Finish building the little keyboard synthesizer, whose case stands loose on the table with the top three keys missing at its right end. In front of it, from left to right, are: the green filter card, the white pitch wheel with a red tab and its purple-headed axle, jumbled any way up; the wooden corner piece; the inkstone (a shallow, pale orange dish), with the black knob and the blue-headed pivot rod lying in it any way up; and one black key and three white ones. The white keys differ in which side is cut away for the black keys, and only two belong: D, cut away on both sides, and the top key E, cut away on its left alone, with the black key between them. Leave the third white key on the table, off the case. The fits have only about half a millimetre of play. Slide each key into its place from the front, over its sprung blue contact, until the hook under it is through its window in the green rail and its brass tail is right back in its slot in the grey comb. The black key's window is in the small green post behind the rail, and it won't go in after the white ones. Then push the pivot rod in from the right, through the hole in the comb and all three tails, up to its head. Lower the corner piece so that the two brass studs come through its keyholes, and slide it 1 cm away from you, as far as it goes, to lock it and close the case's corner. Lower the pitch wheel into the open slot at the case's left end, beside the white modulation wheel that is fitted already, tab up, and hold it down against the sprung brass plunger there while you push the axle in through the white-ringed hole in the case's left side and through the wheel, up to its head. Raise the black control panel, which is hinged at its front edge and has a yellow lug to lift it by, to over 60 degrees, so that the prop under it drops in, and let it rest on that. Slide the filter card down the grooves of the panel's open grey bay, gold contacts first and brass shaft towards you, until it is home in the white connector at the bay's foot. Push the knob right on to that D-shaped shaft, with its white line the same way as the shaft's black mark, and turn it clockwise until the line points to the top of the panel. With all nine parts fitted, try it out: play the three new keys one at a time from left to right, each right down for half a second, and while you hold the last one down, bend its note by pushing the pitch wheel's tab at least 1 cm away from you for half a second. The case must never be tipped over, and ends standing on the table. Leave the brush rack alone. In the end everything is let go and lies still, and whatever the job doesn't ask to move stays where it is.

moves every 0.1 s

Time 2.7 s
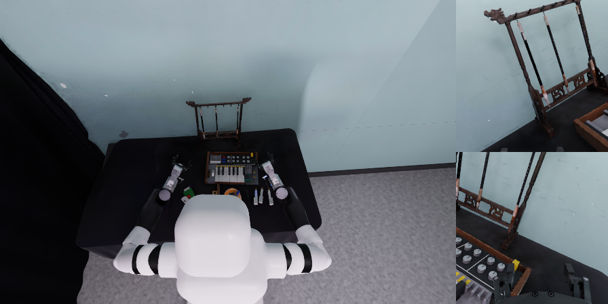C556 R545783437468506595589467532071e587760300 L433786435528510596589534471070e395759298

R495504486493502500460 L513499499495505501460
R490509473486505501460 L527499498490510503460
R490505476489503501465 L522494499494508503472
R490505475489503501484 L522494499494508502490
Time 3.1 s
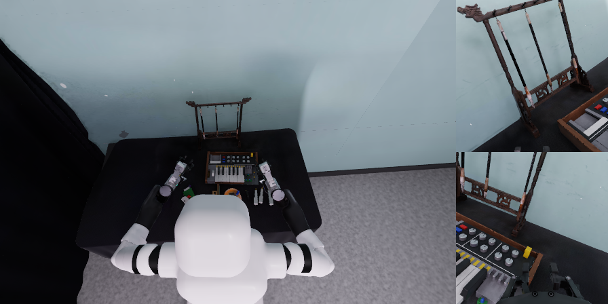C556 R542786429473521594591473532027e589760294 L441786434537521590584533458032e393757300

R491508471486505501493 L528499498490510503500
R489506476490503501500 L522495500494508503500
R490505476489503501500 L522494500494508502500
R489508470485505501500 L528498498490511503500
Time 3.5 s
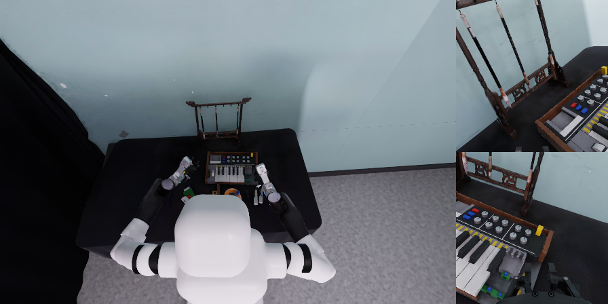C556 R538790418479539590593480530024e588761288 L452786432548534581576530443030e392755305

R489503477490503501500 L522494500493508502500
R489504477489503502500 L521494500494508503500
R490508471485505502500 L528498497490511503500
R489504478490504502500 L522496500493508502500
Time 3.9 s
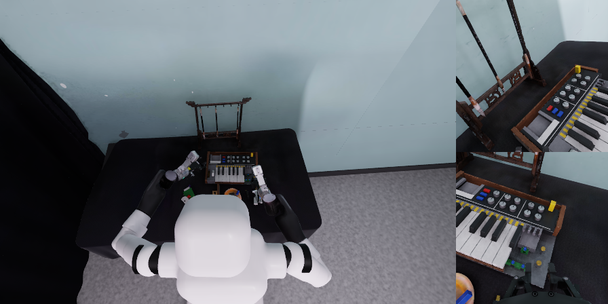C556 R535793409483554583595487528024e585763285 L461786431555545570567526431030e393752312

R490504478490504501500 L522495501494507502500
R489508470485505501500 L528499498490510503500
R489504478489503502500 L522495501493508503500
R489504478490504502500 L521494502494508503500
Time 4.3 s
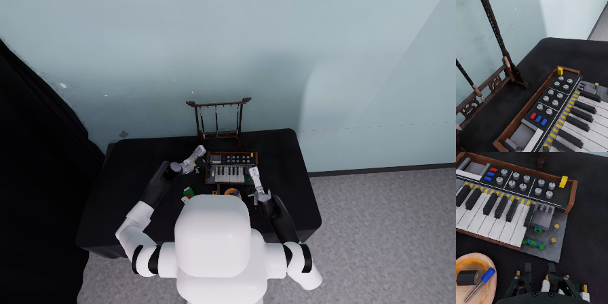C556 R531796398487568572597493524024e576767283 L471784430562555556557519420030e396748322

R490508471486506501500 L527498498491510503500
R487505477489503503500e479507498 L522496500493508502500
R490506483491503503500e498501505 L520496501494507503500
R495510482491503500500 L521499500493508503500
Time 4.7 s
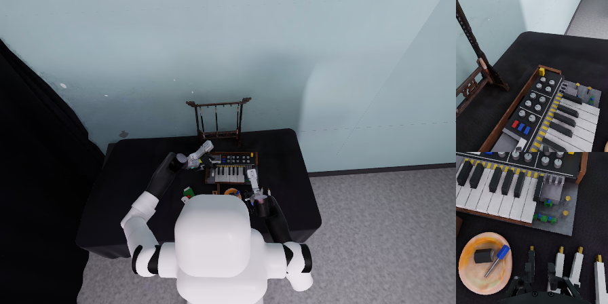C556 R527799389489578562598499519024e569769282 L479784429565562544547512413030e400745330

R493509483492502499500 L523496500493508502500
R495506490495501500500e505499507 L512498502496504502500
R498502498 L510498502497503502500
L510500499496504502500
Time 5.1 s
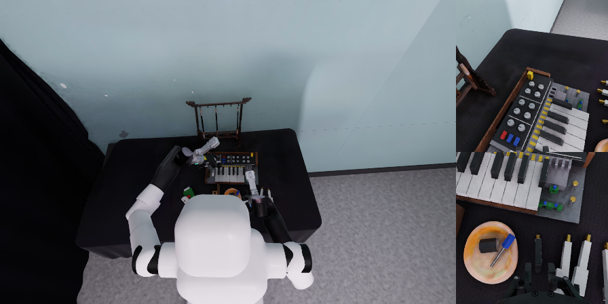C556 R525801385490582556599501517024e571769284 L486783428567567532539506408030e405741338

Re514495508 L511498500496504501500
Re519494511 L509499500497503501500
R503500501 L508500500498503501500
L507500500498503501500
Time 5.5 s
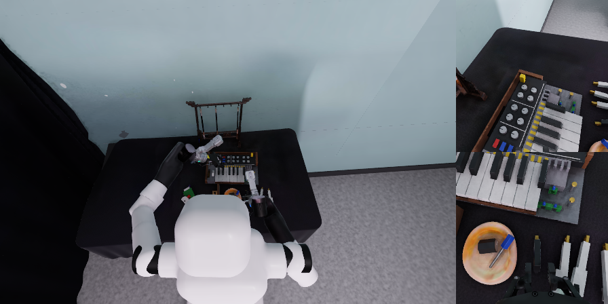C556 R525801385490582556599500517024e575768286 L490783428567569526534502406030e409738341

R499501499e517493511 L507499500497503502500
R499500499e522490514 L507499500497503502500
R503500501 L505499501
hold
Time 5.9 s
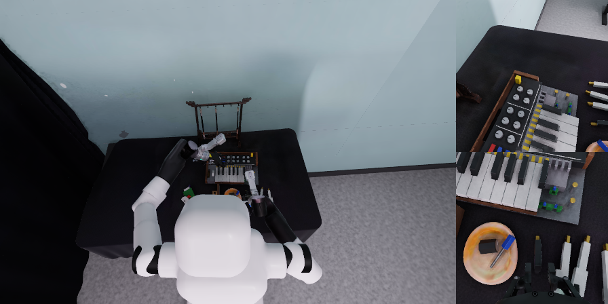C556 R525801385490582556599500517024e578766288 L492783428567571522531500405030e412736344

R500501498
hold
hold
hold
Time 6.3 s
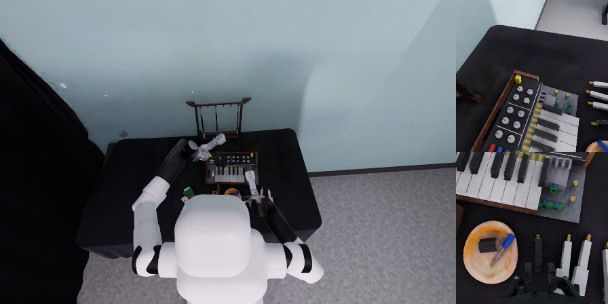C556 R525801385490582556599500517024e580766289 L492783428567571522531500405030e412736344

hold
hold
hold
hold
R499505503500501501500
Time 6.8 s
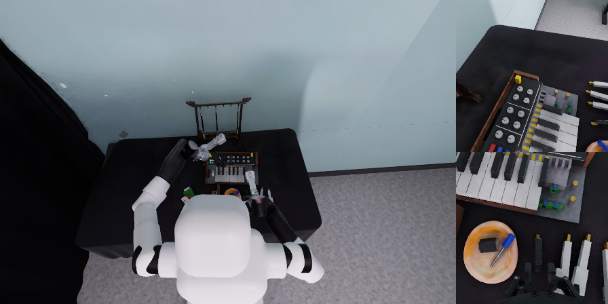C556 R525801385490582556599501517024e580765289 L492783428567571522531500405030e412736344

R498509505500502502500
R499510504500502502500
R499509503500502502500e512493508
R500506502e514492509
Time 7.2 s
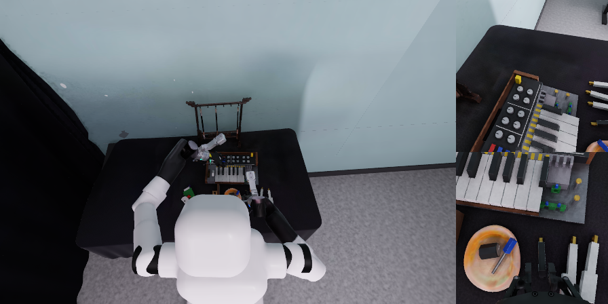C556 R524804386488582556599505514024e582764290 L492783428567571522531500405030e412736344

R503505504
R501505504
R500507503
R499506503
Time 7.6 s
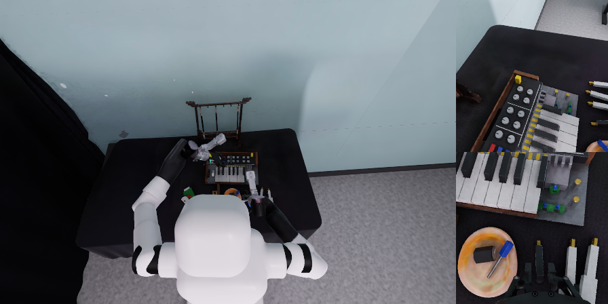C556 R524806388489582557599504514024e583763292 L492783428567571522531500405030e412736344

R499504502e505497505
Re505497505
R502501501
hold
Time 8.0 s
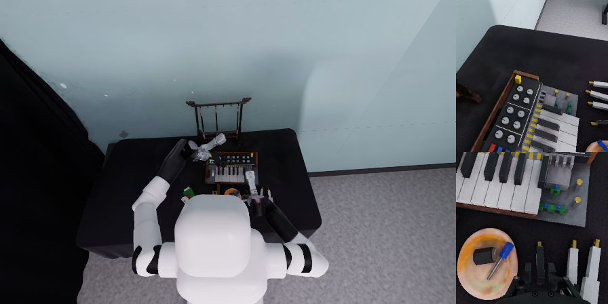C556 R524807388489582557599504514024e585763294 L492783428567571522531500405030e412736344

hold
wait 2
R500500500500500501477
R500500500500500501477
R501500500500500500488
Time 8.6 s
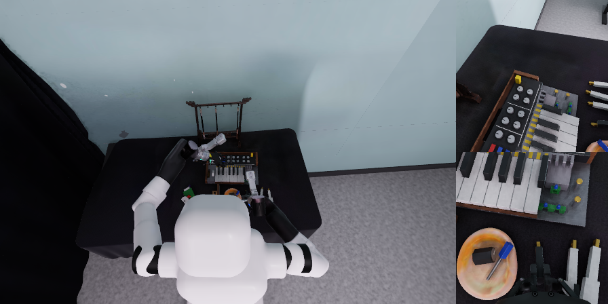C556 R524807388489582557599504514010e585762294 L492783428567571522531500405030e412736344

R500500500500500500491
R500500500500500500491
R500500500500500500491
R500495500
R500490500
R500478509503501500491
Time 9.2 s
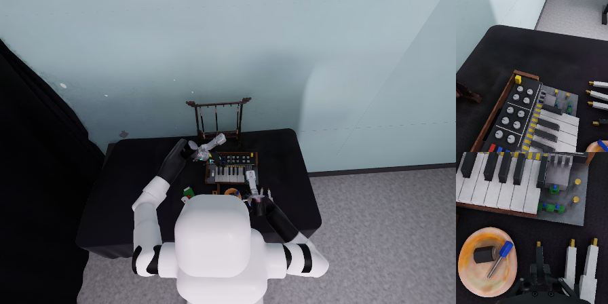C556 R525805388489582557599504513010e584763294 L492783428567571522531500405030e412736344

R500470518506503500491
R500475529510504500491
R499485535512505500491e497499515
R500494529510505500491
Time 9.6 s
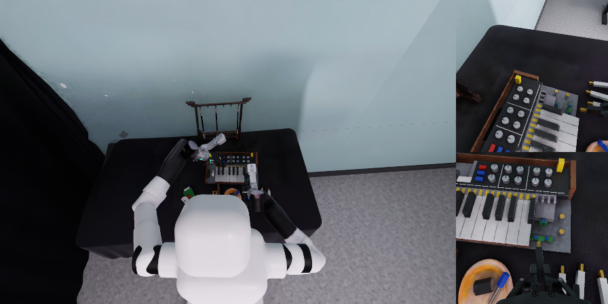C556 R526796400494573568600502507010e582763299 L492783428567571522531500405030e412736344

R499494528509504500491
R499494528509504500491
R499494526509504500491
R499496519506503500491
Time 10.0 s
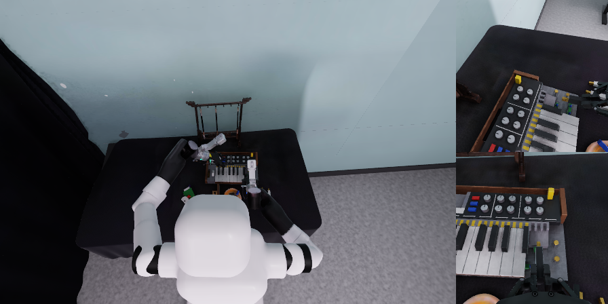C556 R526794410499564577600500501010e581763303 L492783428567571522531500405030e412736344

R498501514504502500491
R499503513504502500491
R499505510503501500491
R498503508503501500491
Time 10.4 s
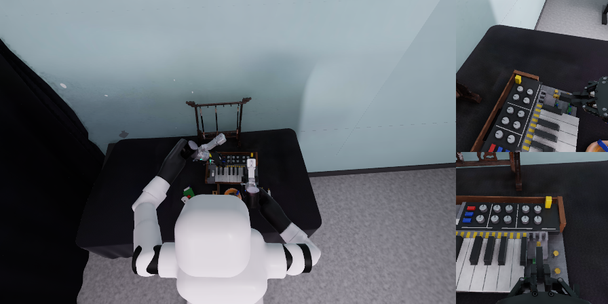C556 R527795415502560580600500498010e579764304 L492783428567571522531500405030e412736344

R499503507503501500491
R498503507502501500491
R499502506
R498502505
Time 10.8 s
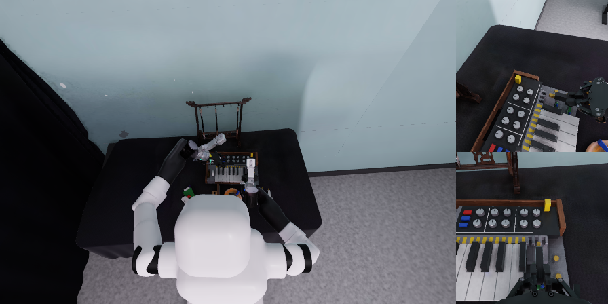C556 R527797417503558581600500496010e578764305 L492783428567571522531500405030e412736344

R498503505
R498502503
R498499501
hold
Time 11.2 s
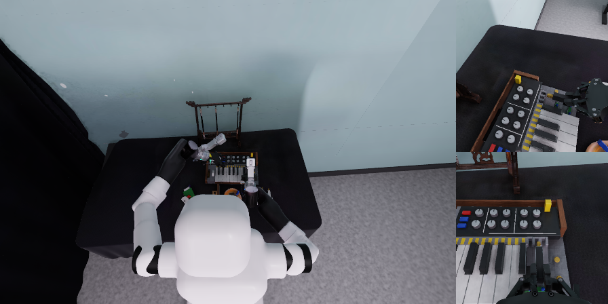C556 R527798418503558581600500496010e578764306 L492783428567571522531500405030e412736344

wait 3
R499505501503500500491
R499511501505500500491
R500519498503499500491
R500518498503499500491
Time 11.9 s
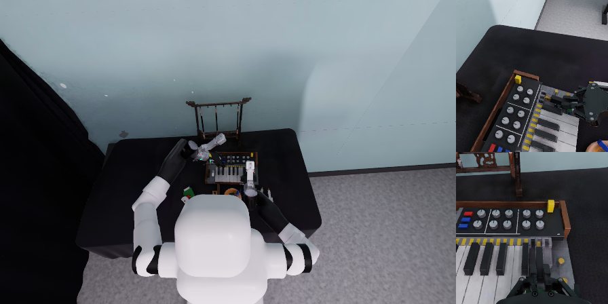C556 R526801419502552585600501497010e578764305 L492783428567571522531500405030e412736344

R501512498
R501508500
R501504504
R501502504
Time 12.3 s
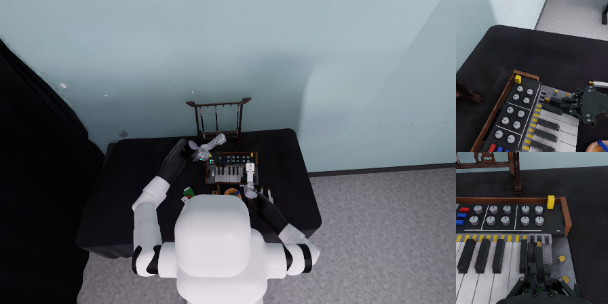C556 R526804419502552585600500497010e578764304 L492783428567571522531500405030e412736344

R500500502
R500499501
R501499501
R500500504
R499500507
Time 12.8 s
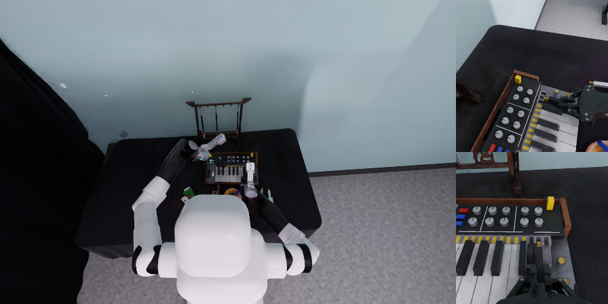C556 R526804420502552585600500497010e578764305 L492783428567571522531500405030e412736344

R499500505
R499500505
R499500507
R499500505
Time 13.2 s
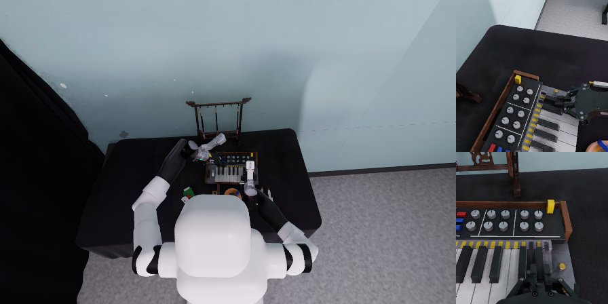C556 R526804423503552585600500497010e577764307 L492783428567571522531500405030e412736344

R499500502
hold
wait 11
R499499501500500500514
R499499501500500500507
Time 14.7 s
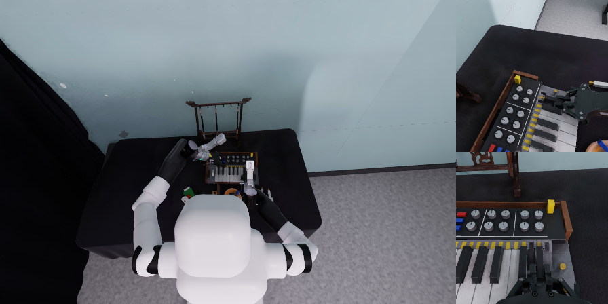C556 R526804423503552585600500497011e577764307 L492783428567571522531500405030e412736344

R500500501500500500505
hold
hold
hold
R501487493
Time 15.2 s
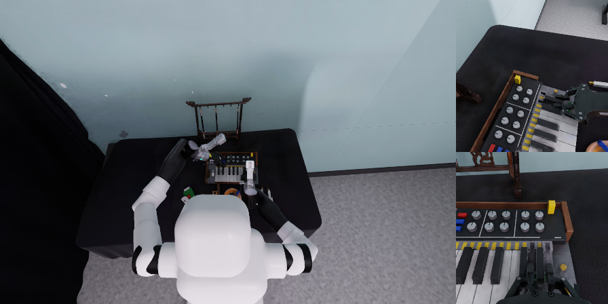C556 R526803422503552585600500497017e577764306 L492783428567571522531500405030e412736344

R501474486
R503480476498500501513
R505494467496500501513
R507501467495500500509
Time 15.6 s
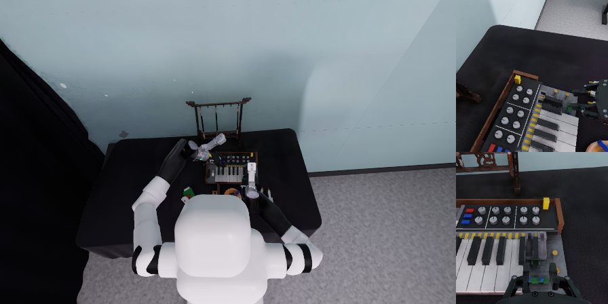C556 R527797413502555583600501497029e581763301 L492783428567571522531500405030e412736344

R506502467495500500500
R507503465495501500500
R506504466495501500500
R507504466494500500500
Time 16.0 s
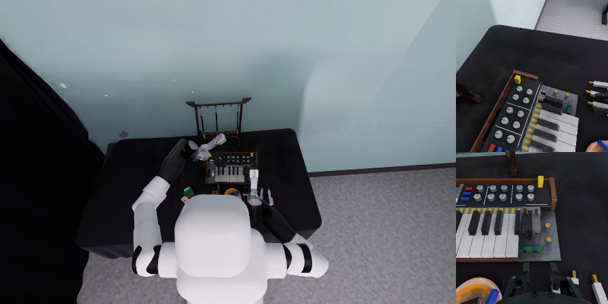C556 R529798399503561579600501496029e585762292 L492783428567571522531500405030e412736344

R508504464494500500500
R507503466495500500500e505497473
R506504466495500500500e503498472
R506504468495501501500
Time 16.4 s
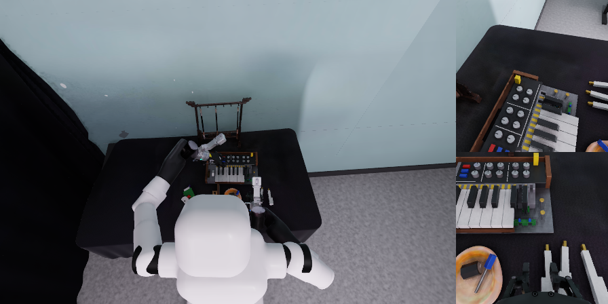C556 R532799386502567575600501496029e588761283 L492783428567571522531500405030e412736344

R506504472495501500500
R505503478496500500500
R503503483
R503504486498500500500e498499484
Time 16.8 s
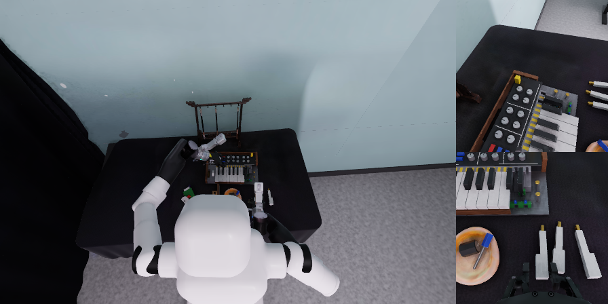C556 R533800378503570572600501496029e590759278 L492783428567571522531500405030e412736344

R502504488e495501485
R501504490498501500500
R501503491
R501502492499500500500
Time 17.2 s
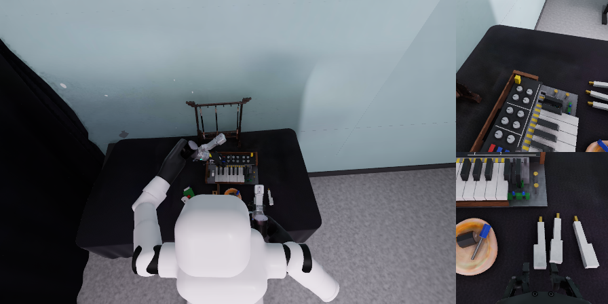C556 R534801374503571570600500495029e588759273 L492783428567571522531500405030e412736344

R501503492
R501503492498500501500e496500489
R500502495e494502490
R500500498
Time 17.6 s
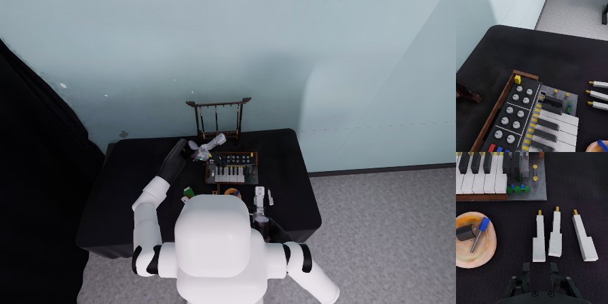C556 R534802372503573569600501495029e588758270 L492783428567571522531500405030e412736344

hold
hold
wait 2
R500505502500500499500
R500510504
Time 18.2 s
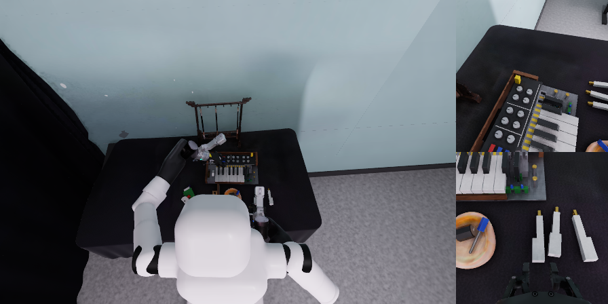C556 R535803372503573569600500495029e587759270 L492783428567571522531500405030e412736344

R499511504500500498500
R499508504
R499505502
R500504503e494503497
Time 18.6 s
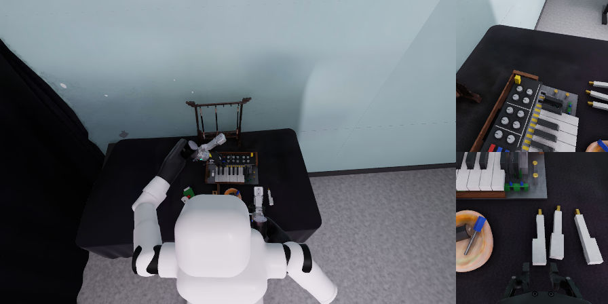C556 R534806374504572569600499495029e586760271 L492783428567571522531500405030e412736344

R500505504e493504498
R501507504
R501506504
R500503504
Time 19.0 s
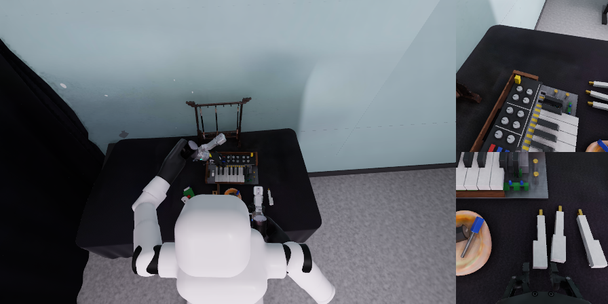C556 R535808375504573569600498495029e585761271 L492783428567571522531500405030e412736344

R500501502
hold
hold
hold
R500500500500500500470
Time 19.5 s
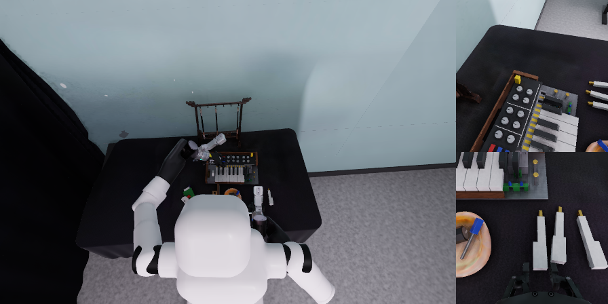C556 R535808376504573569600499495025e585761271 L492783428567571522531500405030e412736344

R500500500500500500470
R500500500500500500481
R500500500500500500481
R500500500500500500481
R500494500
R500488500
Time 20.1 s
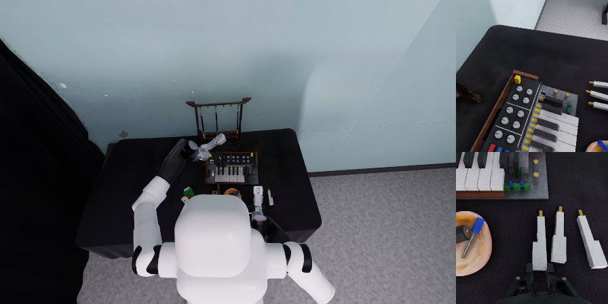C556 R534808375504573568600499495019e585761271 L492783428567571522531500405030e412736344

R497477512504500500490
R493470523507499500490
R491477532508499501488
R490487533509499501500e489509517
